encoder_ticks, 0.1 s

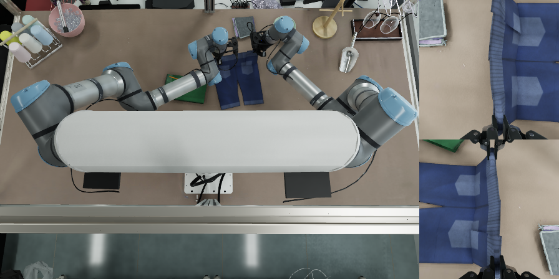R joints 55 -55 70 -54 130 -44, 664 -268 98, 11 30 -95, 97 17 17, 11. L joints -37 -162 -50 -103 -106 16, 621 -52 93, 16 3 -99, -97 -17 -16, 12. Camera -143 -22 1530, 20 1 -98, 0 -100 -1
2673,1425,2841,1439,3533,1553,11,1628,210,1482,881,843,2228,12

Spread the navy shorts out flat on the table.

2656,1491,2662,1578,3507,1573,0,1628,158,1674,734,865,2226,0
